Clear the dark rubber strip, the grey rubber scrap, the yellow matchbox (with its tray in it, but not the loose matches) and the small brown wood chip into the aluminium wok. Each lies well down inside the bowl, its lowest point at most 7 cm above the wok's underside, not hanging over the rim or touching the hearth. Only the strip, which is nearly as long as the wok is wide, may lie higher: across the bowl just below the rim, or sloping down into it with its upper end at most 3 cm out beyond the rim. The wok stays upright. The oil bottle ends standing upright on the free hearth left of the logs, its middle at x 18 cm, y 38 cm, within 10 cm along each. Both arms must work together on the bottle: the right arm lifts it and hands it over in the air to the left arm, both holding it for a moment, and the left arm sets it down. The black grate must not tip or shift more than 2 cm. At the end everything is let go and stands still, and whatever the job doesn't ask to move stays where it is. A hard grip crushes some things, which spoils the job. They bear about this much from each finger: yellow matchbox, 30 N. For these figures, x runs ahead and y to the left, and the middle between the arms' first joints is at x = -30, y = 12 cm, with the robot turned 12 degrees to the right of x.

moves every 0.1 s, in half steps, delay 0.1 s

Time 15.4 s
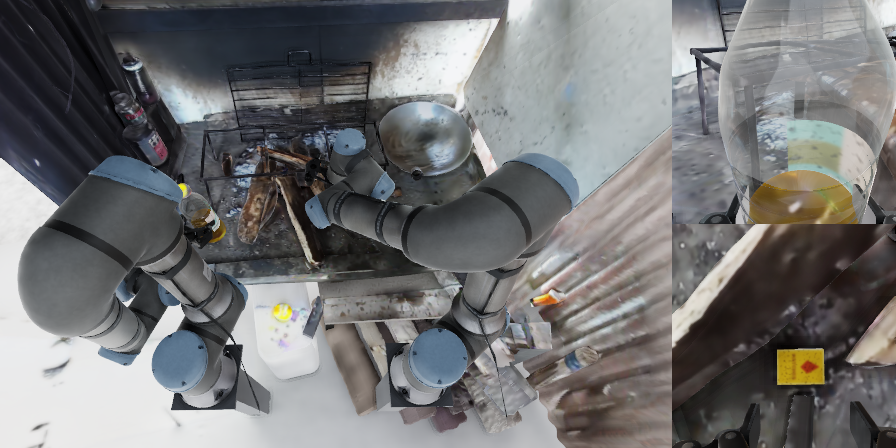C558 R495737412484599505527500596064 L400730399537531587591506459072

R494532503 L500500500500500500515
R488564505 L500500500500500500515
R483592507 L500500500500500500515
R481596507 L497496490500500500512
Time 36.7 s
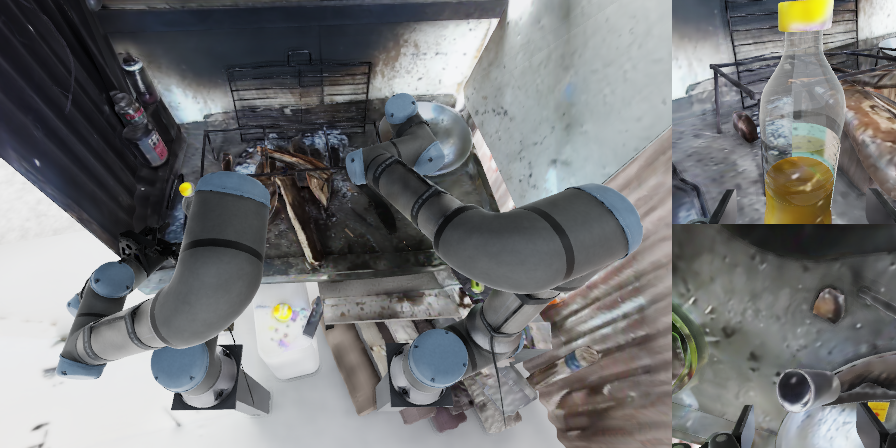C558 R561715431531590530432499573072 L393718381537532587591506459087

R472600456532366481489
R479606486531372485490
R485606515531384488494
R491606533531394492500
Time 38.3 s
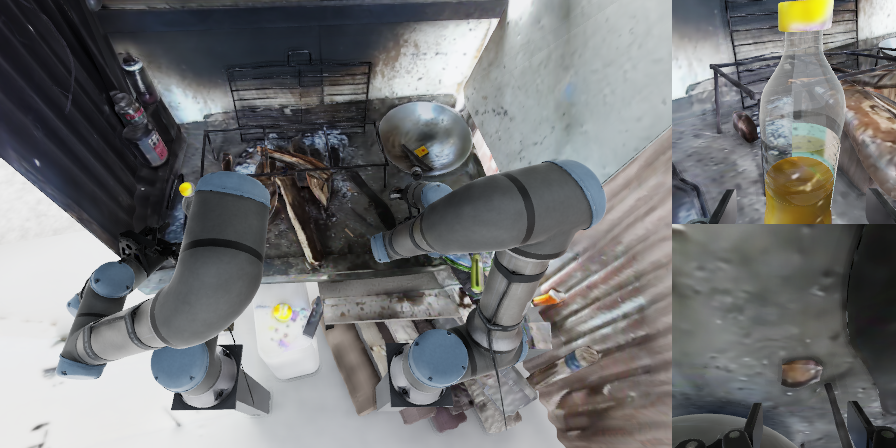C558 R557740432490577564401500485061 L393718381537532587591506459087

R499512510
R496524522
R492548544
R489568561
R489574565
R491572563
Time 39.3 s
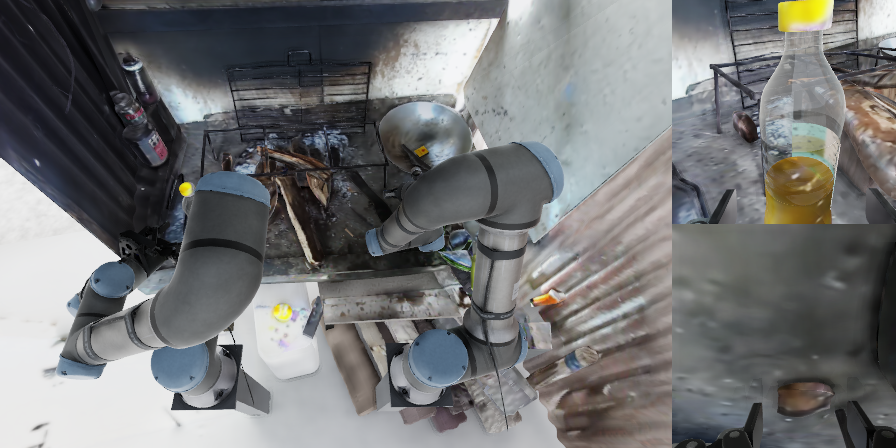C558 R555752443490577563401500485061 L393718381537532587591506459087

R499510510500500500466
R500504506500500500466
R500502504500500500466
hold
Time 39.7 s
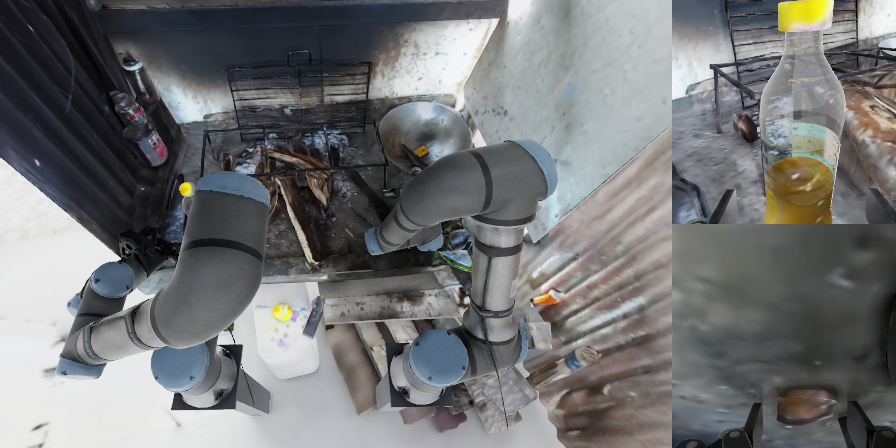C558 R555754444490577563401500485054 L393718381537532587591506459087

R500500502500502500474
R500500500500502500486
R500500500500500500486
R500500500500500500486
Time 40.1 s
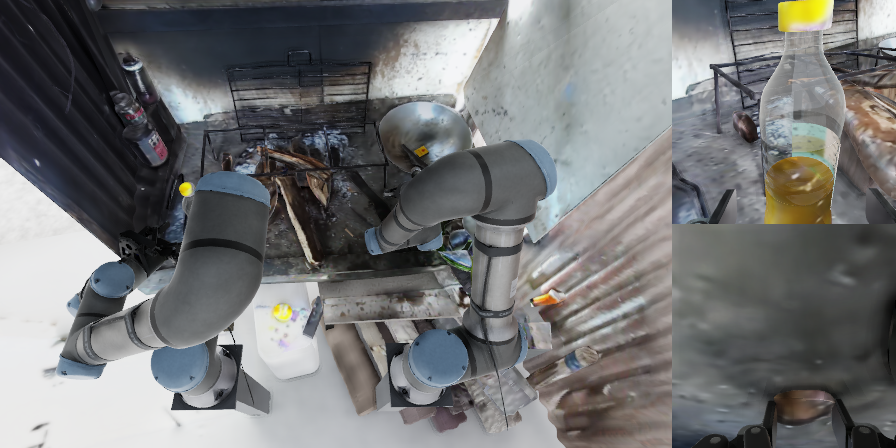C558 R555754445491577564401500485041 L393718381537532587591506459087

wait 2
R507486487500504500490
R516472473500510500490
R539440443500522500490
R559408419500534500490
R581380398500548500490
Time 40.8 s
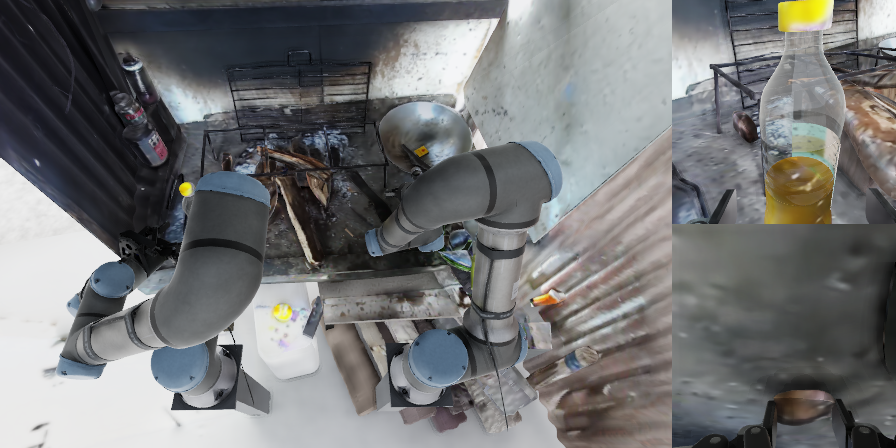C558 R557750441494577564400500491041 L393718381537532587591506459087

R596360385500558500490
R609350393502572500490
R618346401502582500490
R619360440502590500490
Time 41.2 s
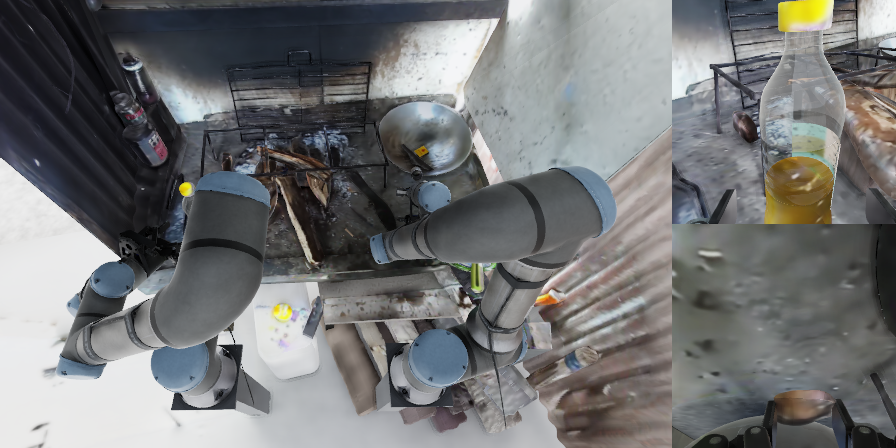C558 R567735430508577563401500512041 L393718381537532587591506459087

R617376473502596500490
R606406529502598498490
R594430574502600498490
R578462625502598498490
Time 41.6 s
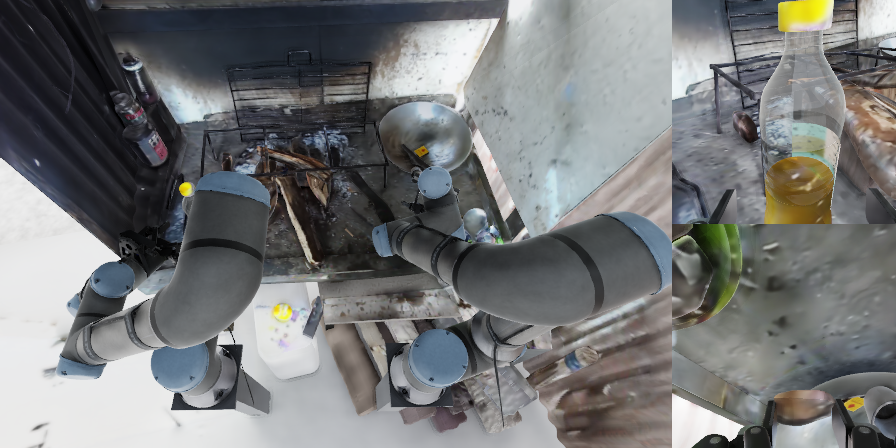C558 R581721426531577556413500549041 L393718381537532587591506459087

R567492662500598498490
R557518689500596498490
R552540705500594498490
R547564709500592498490
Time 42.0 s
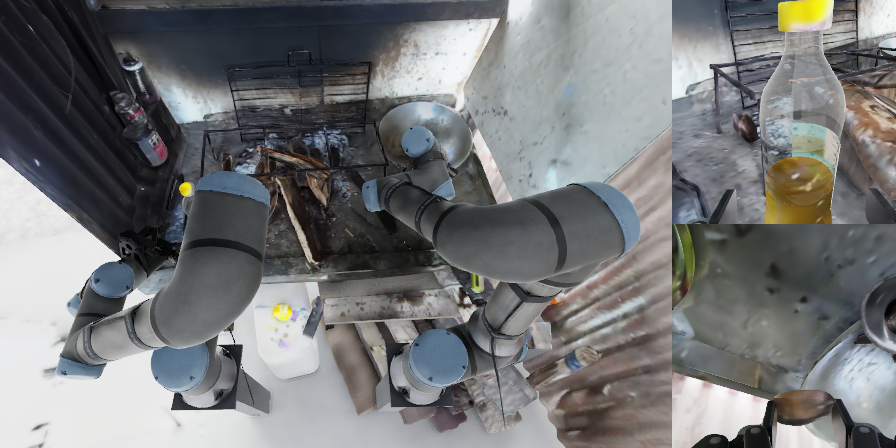C558 R589718443551577538440500580041 L393718381537532587591506459087

R545582706502592498490
R541602686502586500490
R537618666502582500490
R530616625500566500490
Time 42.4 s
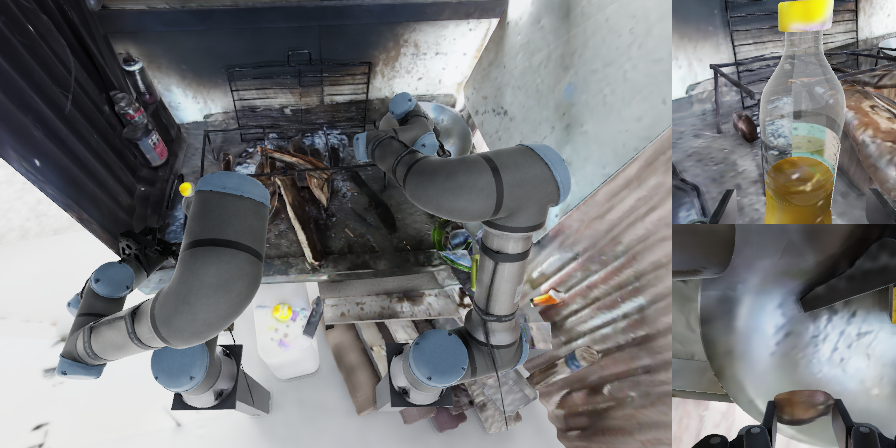C558 R595729471563577514478500598041 L393718381537532587591506459087

R523610590500554500490
R515590557500538498490
R511572535500526498490
R506548521500516500490
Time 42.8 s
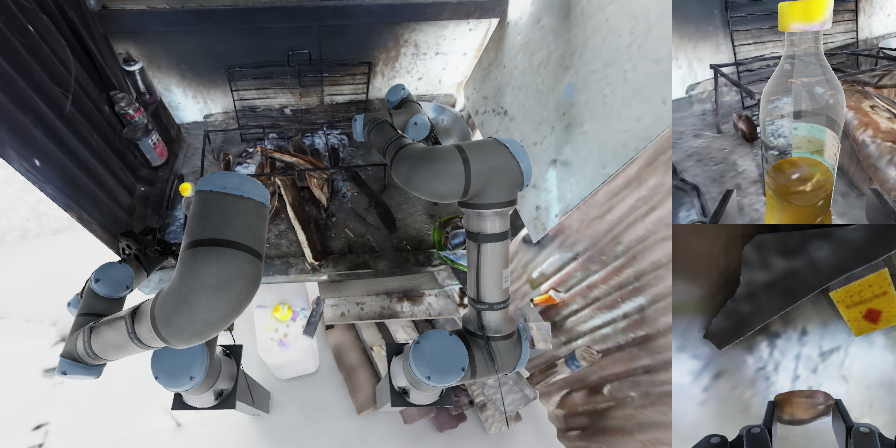C558 R597741482564577500499500600041 L393718381537532587591506459087

R505530510500510500490
R504516504
R502508502
R502504500
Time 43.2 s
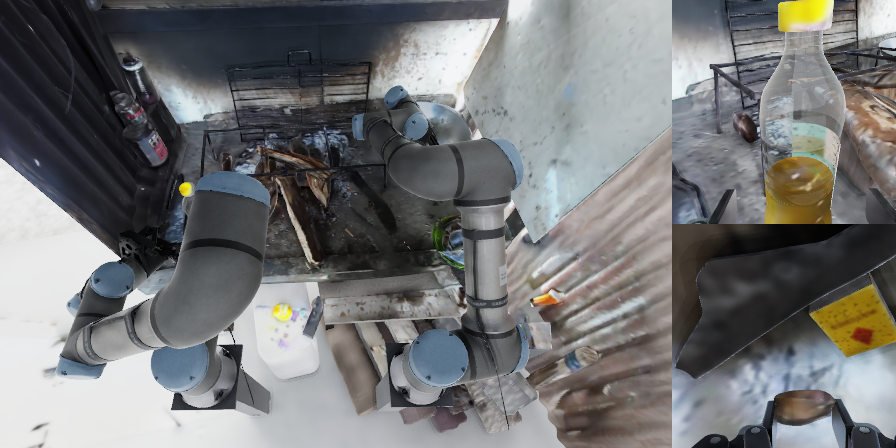C558 R597745483564577498503500600041 L393718381537532587591506459087

hold
hold
hold
R500500500500500500518
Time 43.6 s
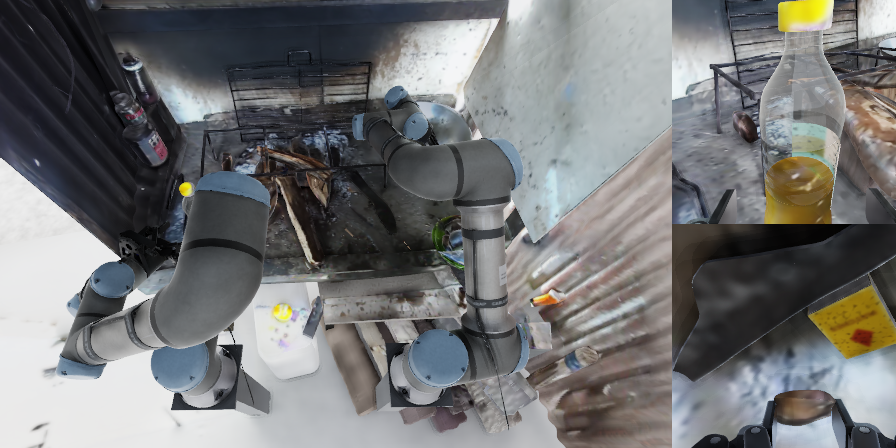C558 R598745483564577498504500600041 L393718381537532587591506459087

R500500500500500500518
R488480501500504504518
R478462502499510508518
R443424487502524522517
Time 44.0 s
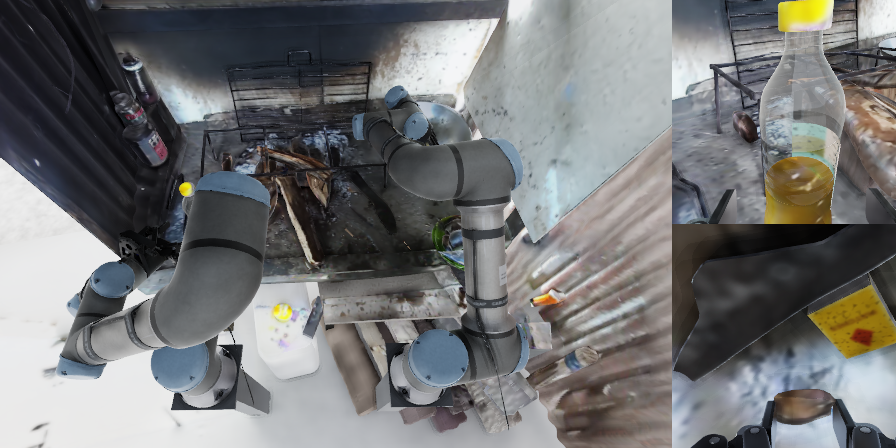C558 R597745483564577497504500600050 L393718381537532587591506459087

R410390475505538537500
R374380440510552549500
R349380409515564559500
R336406374519568562500
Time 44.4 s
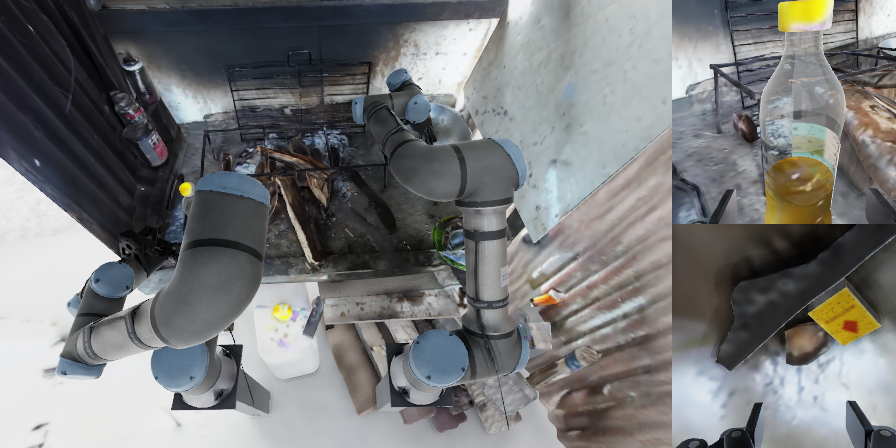C558 R588735480552585490518500598059 L393718381537532587591506459087

R328428351523570562500
R327458331527570560500
R328478323531570559500
R332504322537572557500
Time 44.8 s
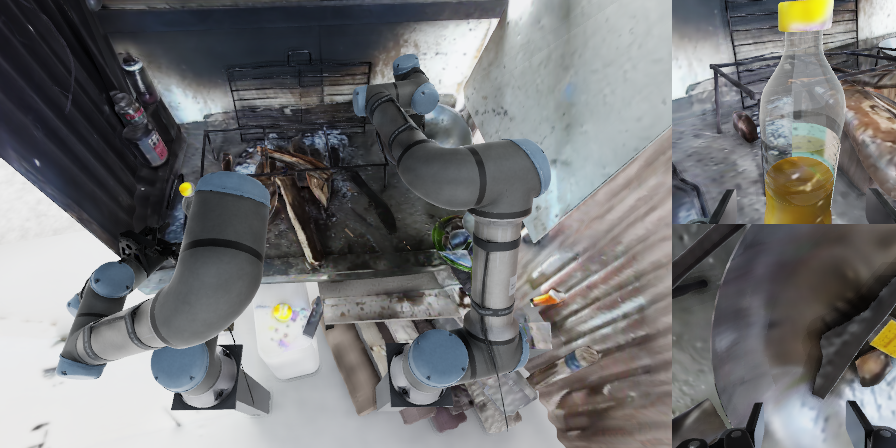C558 R568726463526596488546499589059 L393718381537532587591506459087

R334524322542572556500
R352546343542566548500
R369564365541560543500
R402564402533548533500
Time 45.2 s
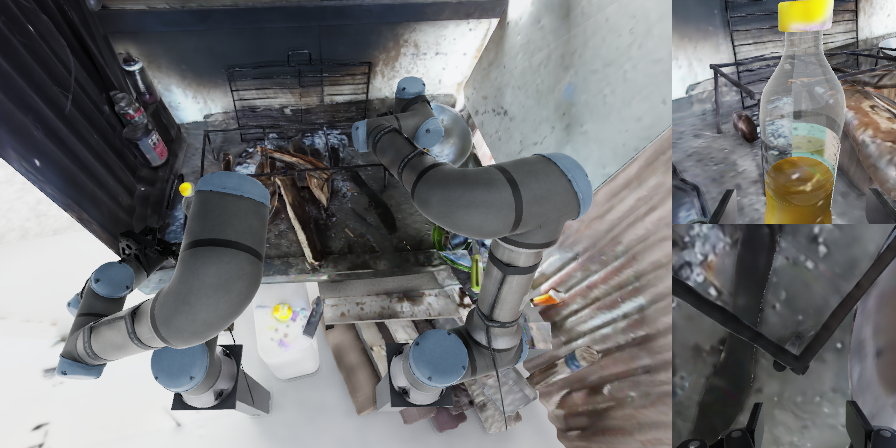C558 R549728443502600500570499571059 L393718381537532587591506459087

R429562432526536524500
R457542458517522515500
R476526478509514509500
R487512489506506504500
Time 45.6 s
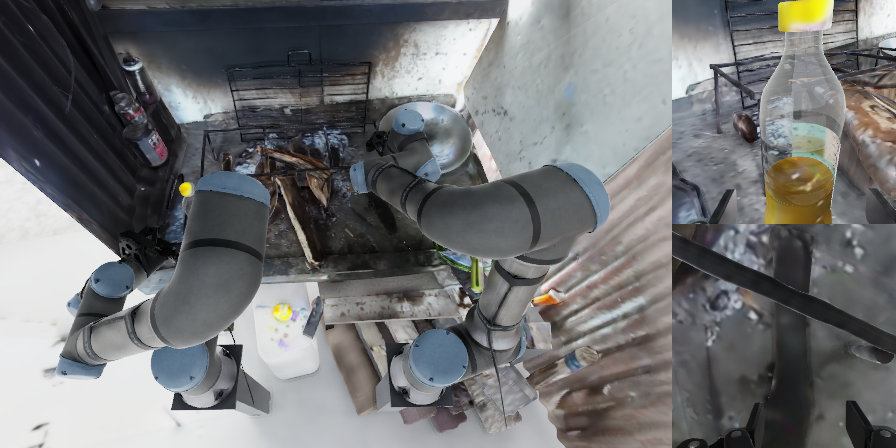C558 R539736434492599512581500558059 L393718381537532587591506459087

R493504493
R496500498
hold
hold
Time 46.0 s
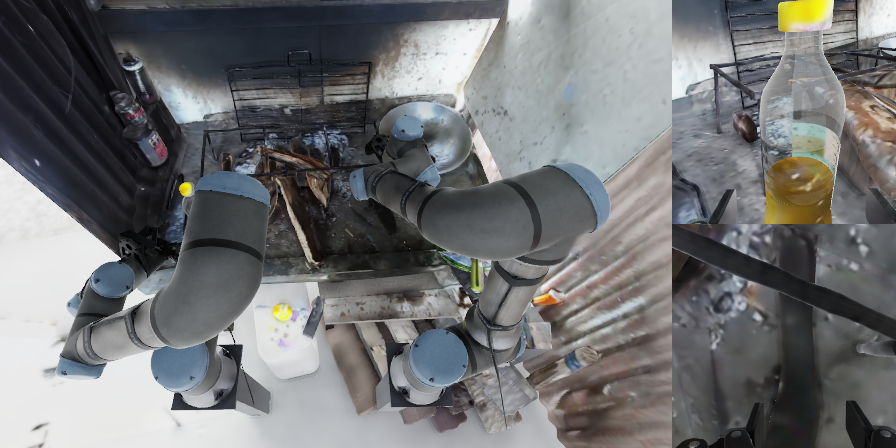C558 R538737433490599514582500557059 L393718381537532587591506459087

hold
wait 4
R498518504504500502500
R496534506508500505500
R491566513509500507500
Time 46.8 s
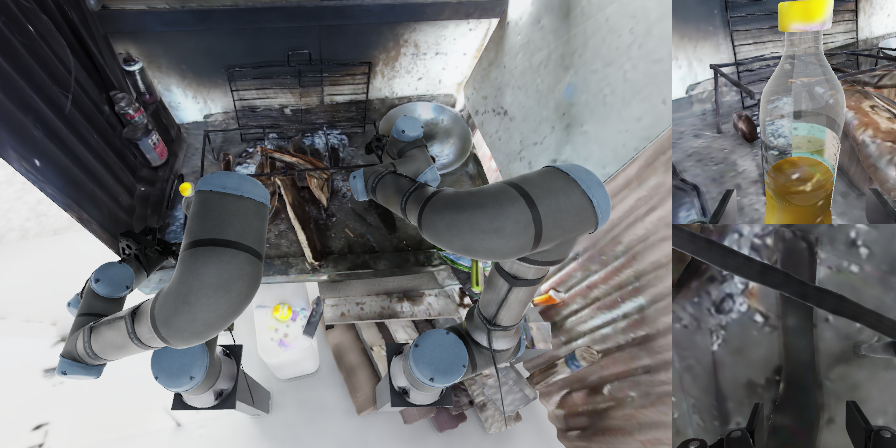C558 R538737433490598515582500557059 L393718381537532587591506459087

R489594517509500509500
R489598517507500507500
R489594517506500504500
R491578513
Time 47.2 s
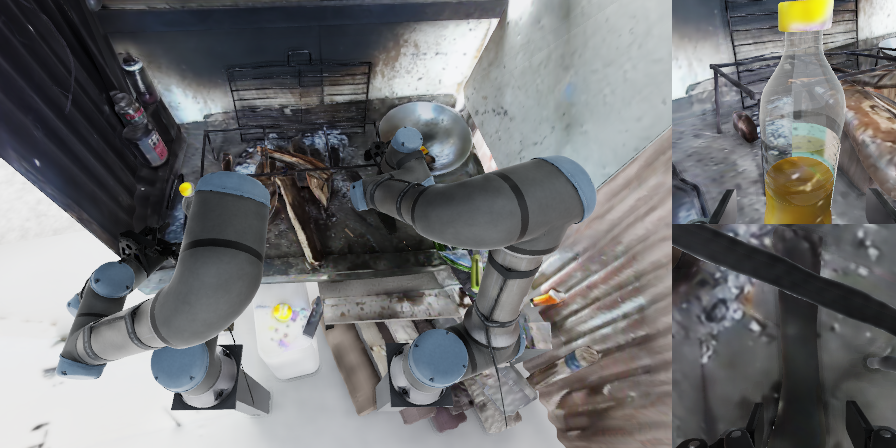C558 R536746435487597519582500557059 L393718381537532587591506459087

R493562509
R496542506
R498528504
R498516502500500500465
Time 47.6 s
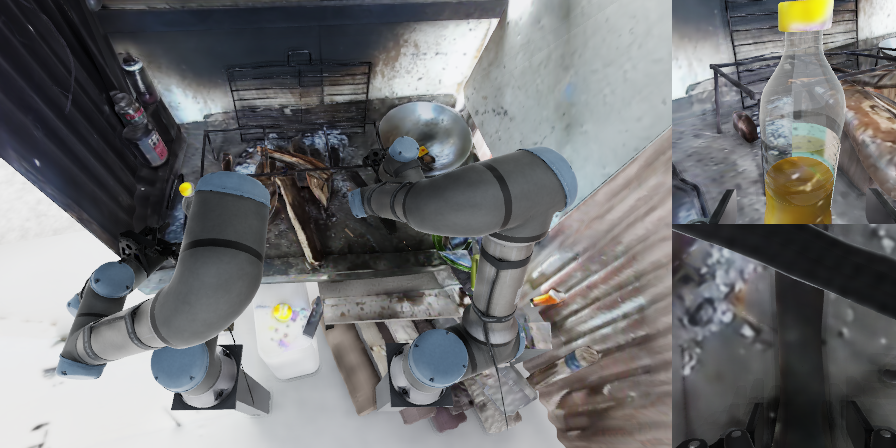C558 R535754436486597520582500557059 L393718381537532587591506459087

R500510500498500500465
R500506500498500500465
R500504500
R500504500500500500473
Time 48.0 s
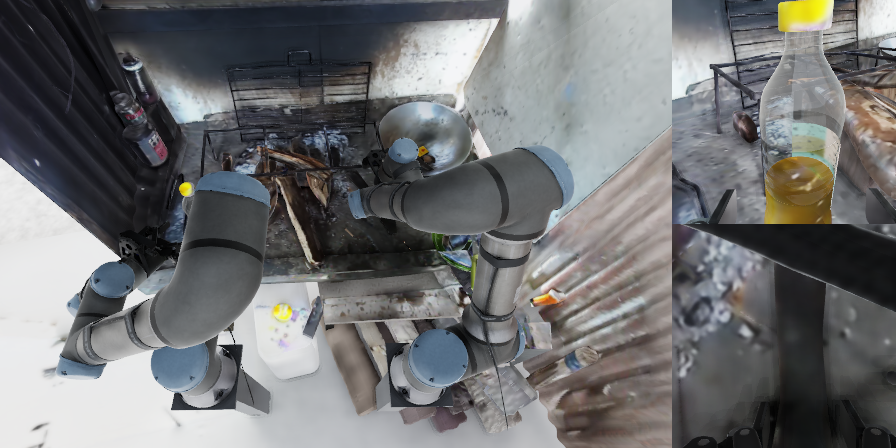C558 R535755436486597520582500557038 L393718381537532587591506459087

R500502500500500500486
R500502498500500500488
R498502498500500500490
R498504496500500500492
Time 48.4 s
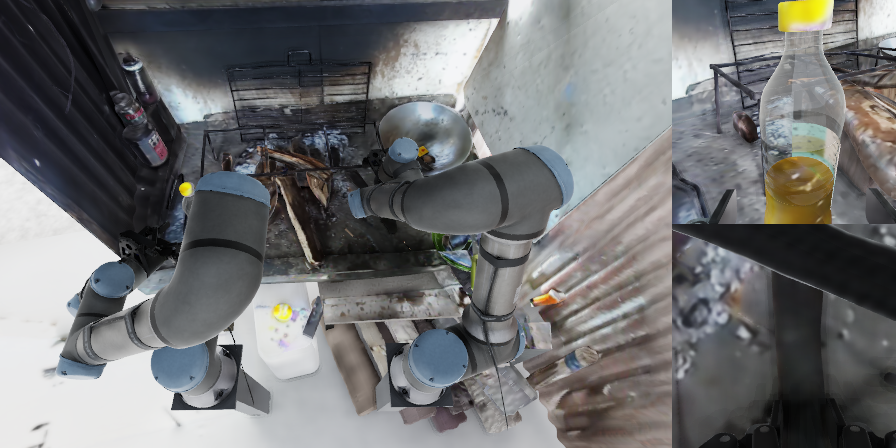C558 R535755437486597520582500557032 L393718381537532587591506459087

R498504496498500500492
R498504496498500500493
R498504496
R498504496
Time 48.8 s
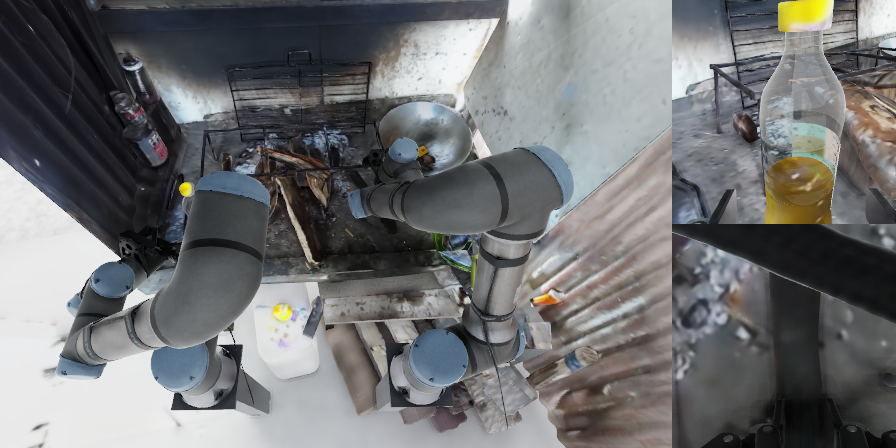C558 R535755437487597520582499557029 L393718381537532587591506459087

R498504496
R498504496
R498504496
R498498494496500498528
R498494494492500495528
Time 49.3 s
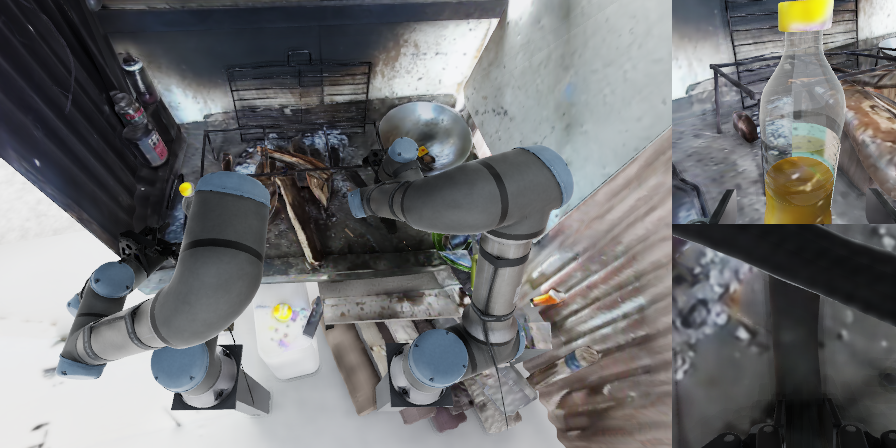C558 R535755437487597520582500557029 L393718381537532587591506459087

R499492492491500493528
R501492492487500493528
R500492496491500493522
R502492500494500496508
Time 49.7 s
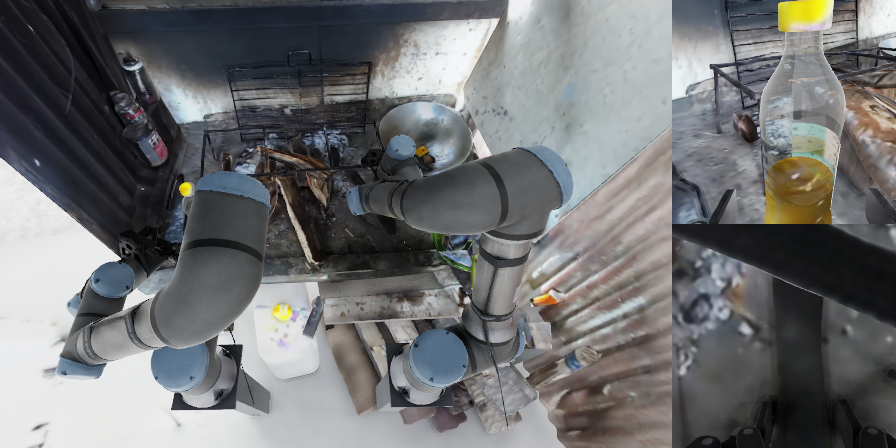C558 R535755436489598515582500557057 L393718381537532587591506459087

R500492500
R500494500
R500494500
R500496500
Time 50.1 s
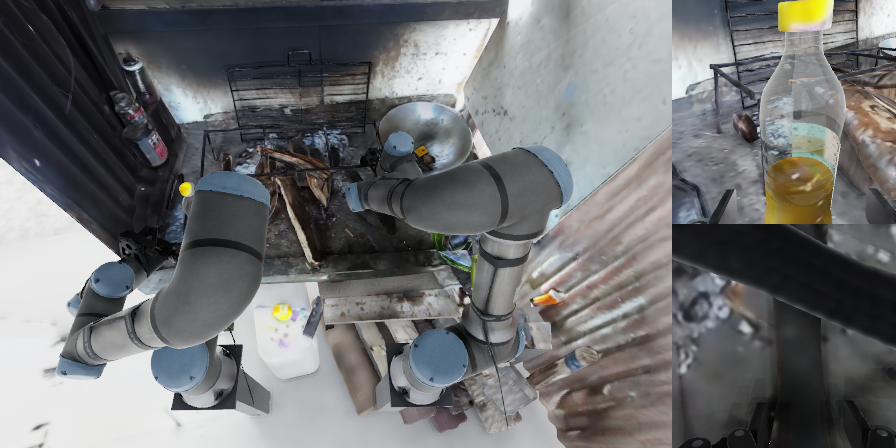C558 R535754436491599514582500557057 L393718381537532587591506459087

hold
hold
hold
hold
